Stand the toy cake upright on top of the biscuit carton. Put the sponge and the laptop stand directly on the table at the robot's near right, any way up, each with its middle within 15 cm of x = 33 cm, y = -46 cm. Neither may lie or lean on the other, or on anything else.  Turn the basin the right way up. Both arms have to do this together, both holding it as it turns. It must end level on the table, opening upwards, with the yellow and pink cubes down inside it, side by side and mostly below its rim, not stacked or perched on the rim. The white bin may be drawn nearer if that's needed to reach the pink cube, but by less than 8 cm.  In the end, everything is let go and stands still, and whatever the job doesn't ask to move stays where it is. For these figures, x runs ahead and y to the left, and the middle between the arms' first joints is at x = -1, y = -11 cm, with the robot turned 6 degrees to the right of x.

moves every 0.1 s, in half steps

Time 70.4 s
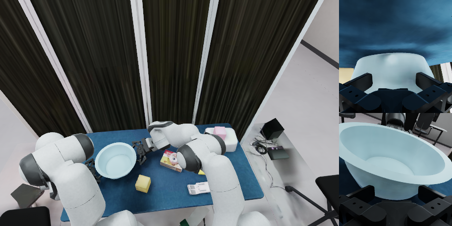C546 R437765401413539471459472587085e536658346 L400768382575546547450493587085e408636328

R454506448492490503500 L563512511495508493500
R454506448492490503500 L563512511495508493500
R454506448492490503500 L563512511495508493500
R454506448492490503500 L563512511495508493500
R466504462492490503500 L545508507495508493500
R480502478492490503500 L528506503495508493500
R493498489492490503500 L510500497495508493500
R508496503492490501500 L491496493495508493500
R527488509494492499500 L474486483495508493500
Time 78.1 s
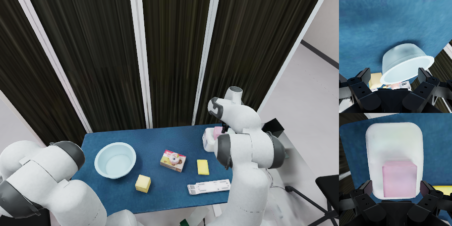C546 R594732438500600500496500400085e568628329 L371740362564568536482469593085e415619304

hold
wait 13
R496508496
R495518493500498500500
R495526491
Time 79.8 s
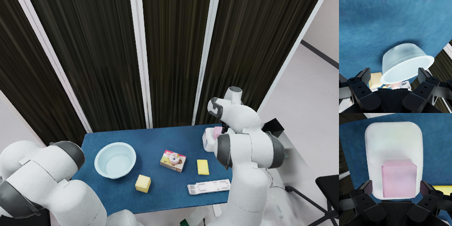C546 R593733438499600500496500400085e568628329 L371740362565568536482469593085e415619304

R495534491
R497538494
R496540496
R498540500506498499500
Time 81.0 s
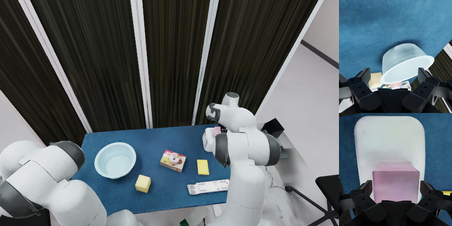C546 R593743436501600498498498400085e568631332 L371740362565568536481469593085e415619304

R494506503508502503500
R494504499506502503460
R494502497504502502460
R496498496502500502460
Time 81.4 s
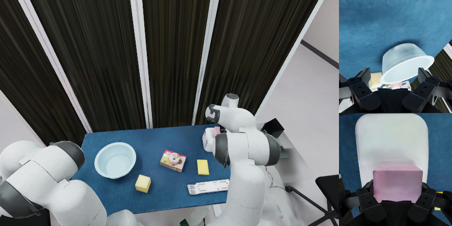C546 R593745437500600500497500400071e568631332 L371740362565568536481469593085e415619304

R498494496502500502460
R498494496500500502460
R500496496500500500460
R500498498500500500460
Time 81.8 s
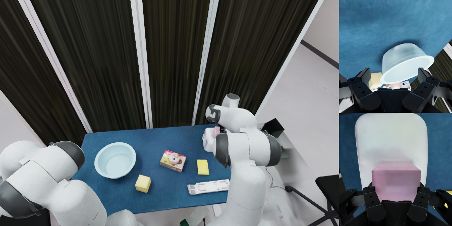C546 R592744437500600501497501400057e568630332 L371740362565568536481469593085e415619304

R500498498500500500460
hold
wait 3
R500474502
R496448500
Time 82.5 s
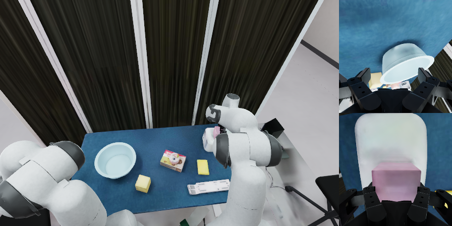C546 R592743437499600501497501400057e568629331 L371740362565568536481469593085e415619304

R476432495498496500490
R455426487496494500490
R430444476494490497490
R415466470494488497490
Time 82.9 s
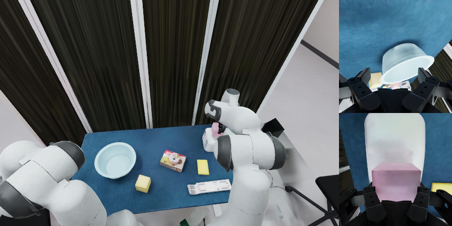C546 R586733437498600503501503400057e567626326 L371740362565568536481469593085e415619304

R405488465494488495490
R404500461493490495490
R408504461494490495490
R411502466496492496490
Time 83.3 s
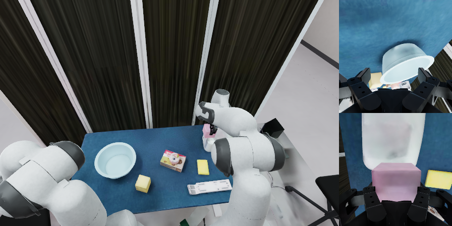C546 R572733433497600501509502400057e564623323 L371740362565568536481469593085e415619304

R415500468497492494490
R417498470499492494490
R415498472501492494490
R414500474501492494490
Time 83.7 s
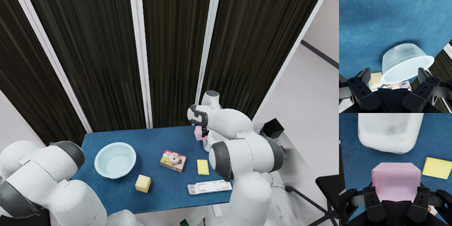C546 R558733429497600500516500401057e561622320 L371740362565568536481469593085e415619304

R414500474501492494490
R416500476501492494490
R416500476501492494490
R416500478501492494490
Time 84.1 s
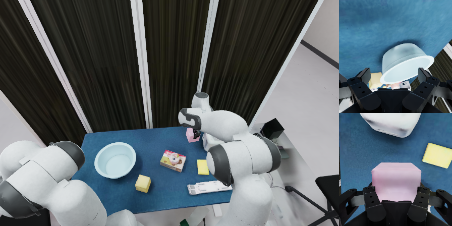C546 R542733425497600500525500403057e558621317 L371740362565568536481469593085e415619304

R416500478501494494490
R416500478501494494490
R416500480503492494490
R416500480503492494490
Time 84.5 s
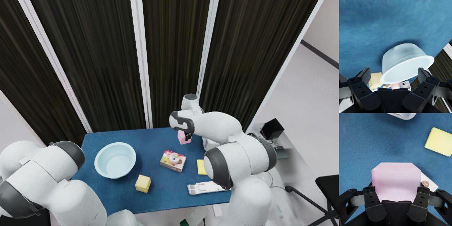C546 R527733421497600499531500405057e555620316 L371740362565568536481469593085e415619304

R416500480503492494490
R416502480501492494490
R413502482501492494490
R413502484501494494490
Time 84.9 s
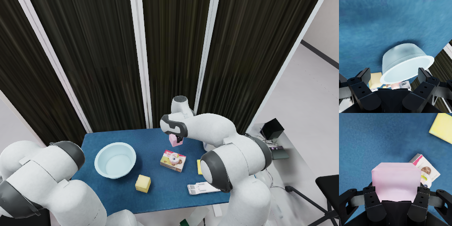C546 R513733416497600499538501408057e552620315 L371740362565568536481469593085e415619304

R413502488503494494490
R412502492503494494490
R410504494503492494490
R410506498501492494490
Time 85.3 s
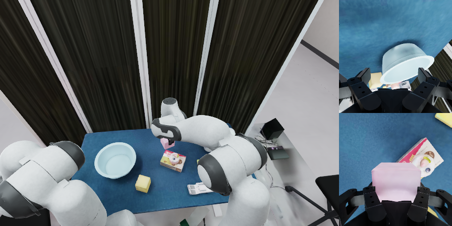C546 R501732412497600500544501410057e550620314 L371740362565568536481469593085e415619304

R407508499501492494490
R407512499501492494490
R405512499499494494490
R405514499499494494490
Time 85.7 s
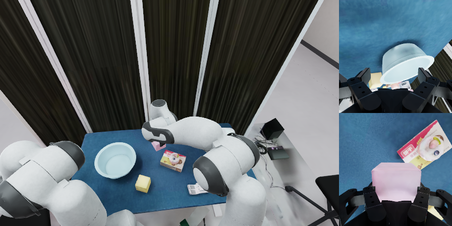C546 R487732409496600501550503414057e546622315 L371740362565568536481469593085e415619304

R405512499499494492490
R406512497497492492490
R406512495497492492490
R406512495497492492490
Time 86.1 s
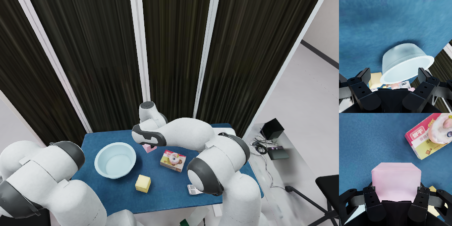C546 R470732405496600501557503418057e540625317 L371740362565568536481469593085e415619304

R406512497497494492490
R406512497497494492490
R406512497499494490490
R406514497499494490490
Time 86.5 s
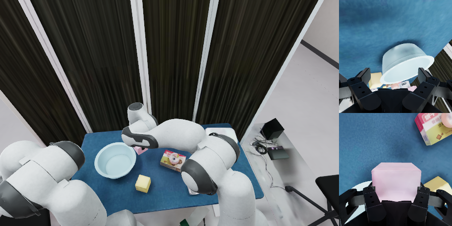C546 R456732402496600501563503422057e535628319 L371740362565568536481469593085e415619304

R404514495499494490490
R404514495499492492490
R404516497499492492490
R407516499499494492490
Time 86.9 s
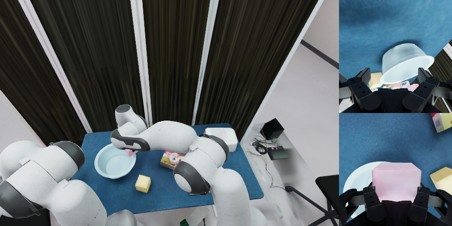C546 R442732398495600501568504427057e529633320 L371740362565568536481469593085e415619304

R433516504499498490490
R441518507499500490490
R447518508499500490490
R451518506499500492490
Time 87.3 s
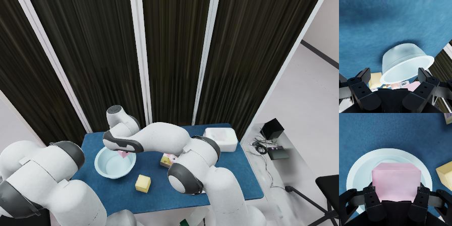C546 R433732397496600500571503430057e524638322 L371740362565568536481469593085e415619304

R455518507499500492490
R463522506499502490490
R471524507501502490490
R477526507501504490490
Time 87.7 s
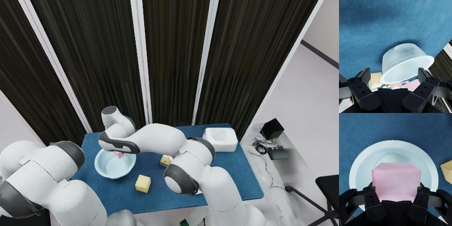C546 R427733396496600500573503432057e521641323 L371740362565568536481469593085e415619304

R481528508501504492490
R483526508499504492490
R483526508501504492490
R485524506501504490490
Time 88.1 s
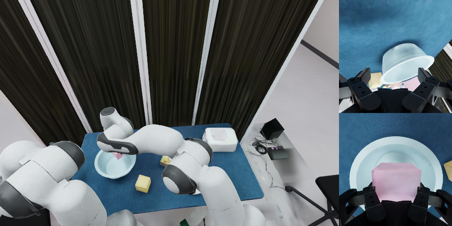C546 R425735396495600500574503433057e519643324 L371740362565568536481469593085e415619304

R489520507501504490490
R493518507501506490490
R497516508501506492490
R501514508501506492490
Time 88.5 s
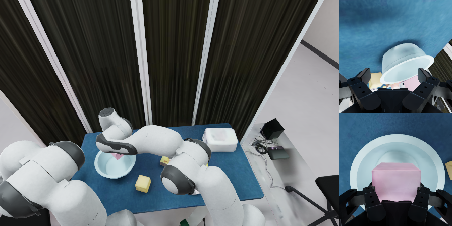C546 R424736395496600500574503433057e518644324 L371740362565568536481469593085e415619304

R501514508501506490490
R501514508501506490490
R499512508501506492490
R495508507
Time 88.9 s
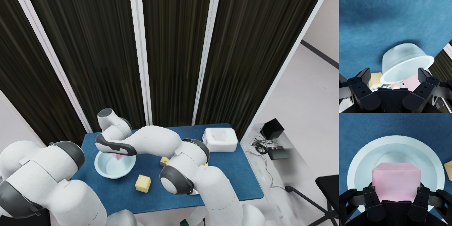C546 R424737396499600500573501432057e517646325 L371740362565568536481469593085e415619304

R497502508
R499498506
R502494504
R504496500
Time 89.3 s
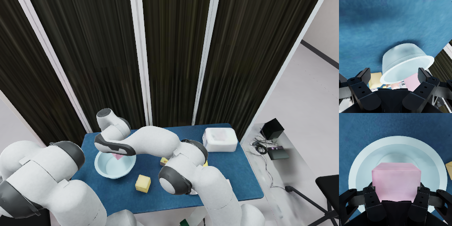C546 R424738397500600500572500431057e516648325 L371740362565568536481469593085e415619304

R504496498
R504500496
R502500496
R502500496
R502500496
R504500496
R504500496
R504500496
R504500496
R502498498
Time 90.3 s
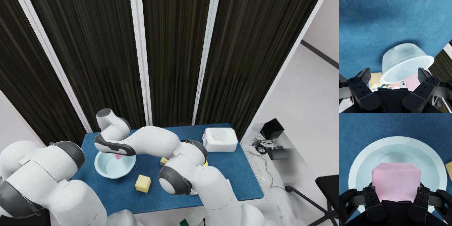C546 R424738397500600500572500431057e516648325 L371740362565568536481469593085e415619304

R502496498
R502496498
R502496498
hold
hold
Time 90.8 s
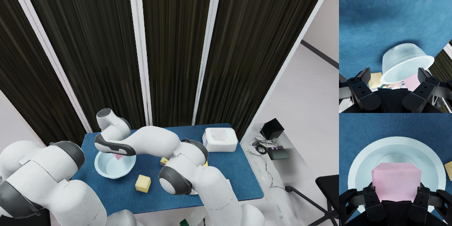C546 R424737396500600500572500431057e516647325 L371740362565568536481469593085e415619304

hold
hold
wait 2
R498520502
R498538500
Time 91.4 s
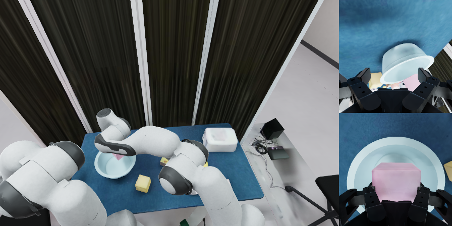C546 R425738396501600500572500431057e517647325 L371740362565568536481469593085e415619304

R496552500
R494562501
R491566505
R491564509
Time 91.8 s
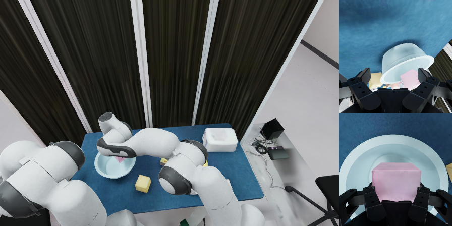C546 R426744395501600500572499431057e516648325 L371740362565568536481469593085e415619304

R491564511
R490560513
R488560513
R488560513
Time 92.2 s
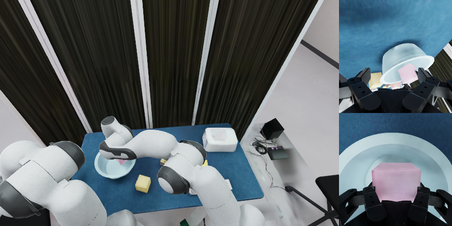C546 R426753395501600499572499431057e515651327 L371740362565568536481469593085e415619304

R488560513
R488560513
R488558513
R490554513
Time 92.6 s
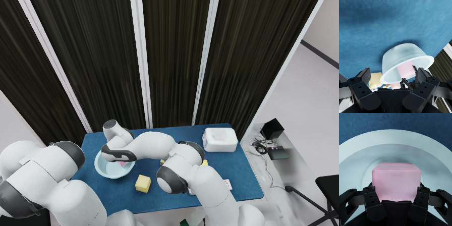C546 R427760396501600499572499431057e514653328 L371740362565568536481469593085e415619304

R490548513
R490544513
R488534513
R488524513
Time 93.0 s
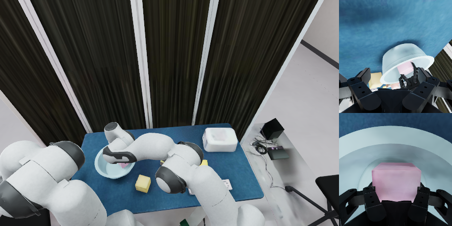C546 R427764396501600499572499430057e513655329 L371740362565568536481469593085e415619304

R488518513
R488514513
R488514513
R489512511
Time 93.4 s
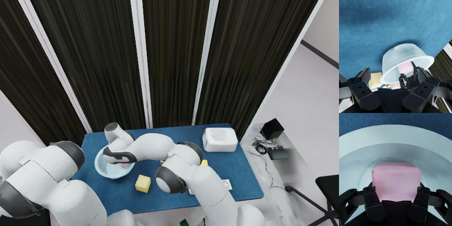C546 R427765396500600500572500430057e513656329 L371740362565568536481469593085e415619304

R491510509502498502528
R491506507500498502528
R493502505500498500528
R496498502500498500520
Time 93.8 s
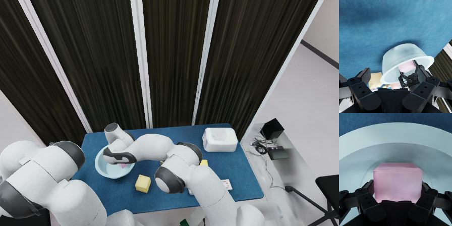C546 R426767398500600500572500431074e513658329 L371740362565568536481469593085e415619304

R498496500500498500510
R500496496
R501498494
R503498494
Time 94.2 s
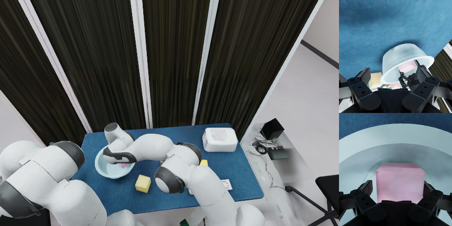C546 R425766398499600501573501431085e513658330 L371740362565568536481469593085e415619304

R503498494
R503498494
R503498494
R502498496
R504498496
R504478496
R504458496
R504436496
R504418496
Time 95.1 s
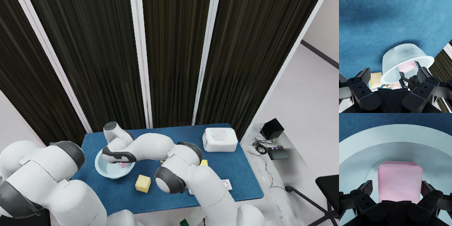C546 R425762398499600501573501432085e513656329 L371740362565568536481469593085e415619304

R506404497
R507398495
R520406480498496500500
R534418466496490500500
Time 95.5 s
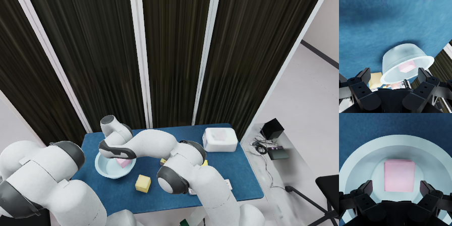C546 R425750398500600502573501432085e515651327 L371740362565568536481469593085e415619304

R555446446496484500500
R570472432496480500500
R582490421496478500500
R584500419498478502500
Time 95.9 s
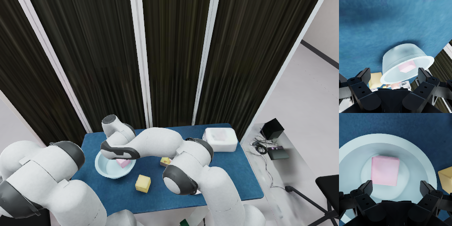C546 R432744390501600500580499440085e521641323 L371740362565568536481469593085e415619304

R586502417500478504500
R586502419502476504500
R586498419502476504500
R586496419502476504500
